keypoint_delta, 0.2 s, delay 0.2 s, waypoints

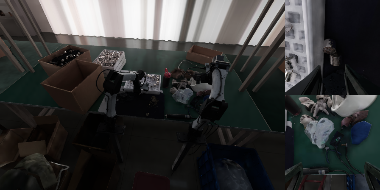R 443 613 715, 6 88 48, 99 0 -13, 98. L -35 857 875, 8 96 28, -2 28 -96, 39. Camera 918, 0 72 70, 100 0 0

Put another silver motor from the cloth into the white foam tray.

R500500500500499500500499500 L500498500496502500496498508
